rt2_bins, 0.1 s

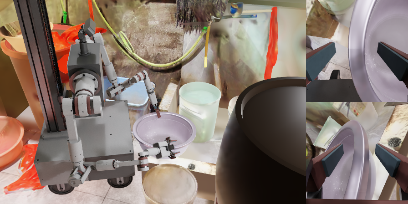R 480 -276 405, 69 57 -45, 16 -73 -66, 61. L 426 86 378, 26 -12 -96, 9 -98 15, 76. Camera 161 -1553 1618, 11 82 -56, 99 -14 0

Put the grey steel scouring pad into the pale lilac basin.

0 127 125 132 128 127 127 41 128 129 133 128 128 128 1
